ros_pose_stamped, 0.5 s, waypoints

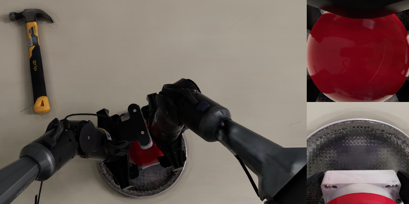R 283 -16 57, -9 14 -99, -95 -31 4, 84. L 263 48 61, 8 -37 -92, -95 -31 4, 84. Camera 94 2 877, 32 -1 -95, -2 -100 0
right_pose: {position: {x: 0.2827, y: -0.0163, z: 0.0567}, orientation: {x: -0.805, y: 0.588, z: 0.076, w: 0.029}}
right_gripper: {position: 0.0844}
left_pose: {position: {x: 0.2627, y: 0.0478, z: 0.0614}, orientation: {x: 0.796, y: -0.572, z: 0.146, w: 0.130}}
left_gripper: {position: 0.0844}

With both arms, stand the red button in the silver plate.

right_pose: {position: {x: 0.2845, y: -0.0104, z: 0.0326}, orientation: {x: -0.800, y: 0.594, z: 0.073, w: 0.037}}
right_gripper: {position: 0.0432}
left_pose: {position: {x: 0.2632, y: 0.0535, z: 0.0385}, orientation: {x: 0.791, y: -0.579, z: 0.154, w: 0.126}}
left_gripper: {position: 0.0434}
